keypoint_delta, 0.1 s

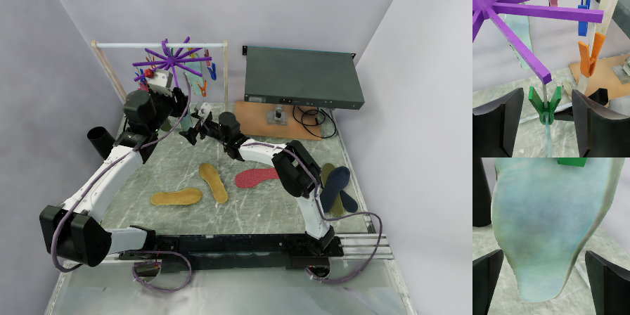R -176 644 546, -91 -5 41, 41 -14 90, 86. L -178 506 551, 32 2 95, 95 -1 -32, 50. Camera 856, 2 85 52, 100 -2 0

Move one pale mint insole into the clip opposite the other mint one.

R498504499500504502501504502 L500500500496500502504500499
